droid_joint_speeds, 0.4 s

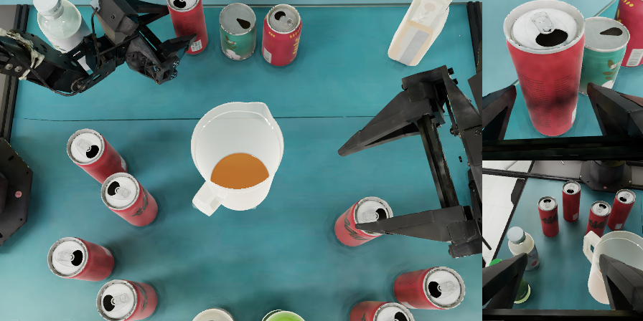R joints 11 -30 21 0 39 0, -67 -95 390, -14 86 -50, 99 17 0, 64. L joints 40 14 52 0 -48 0, 289 120 91, 62 -72 -32, -76 -65 0, 64. Camera -165 6 807, 28 1 -96, 0 -100 -1

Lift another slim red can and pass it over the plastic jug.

[0.00, 0.00, 0.00, 0.00, 0.00, 0.00, 0.00, -0.02, -0.78, -0.08, 0.04, 1.24, -0.02, 0.00]
